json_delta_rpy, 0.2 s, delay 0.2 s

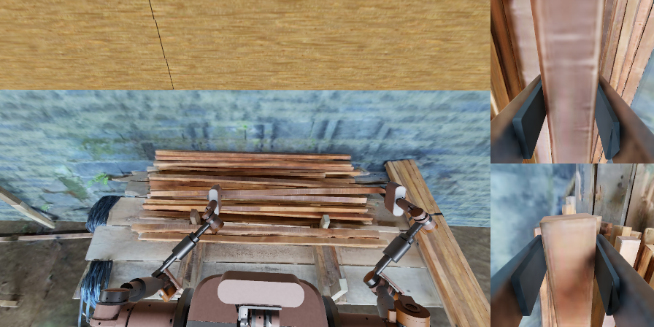R 660 -665 272, 79 -3 -62, -62 -6 -78, 32. L 659 210 186, 79 -4 -62, 62 6 78, 30. Camera -53 18 1327, 63 4 -77, 5 -100 -1

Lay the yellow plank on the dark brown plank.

{"right": {"position": {"x": -19.0, "y": -1.2, "z": -0.3}, "rotation": {"roll": 1.7, "pitch": 9.3, "yaw": -0.3}, "grip": 0.00}, "left": {"position": {"x": -20.4, "y": 0.0, "z": 26.7}, "rotation": {"roll": 2.2, "pitch": 8.9, "yaw": 0.1}, "grip": 0.00}}
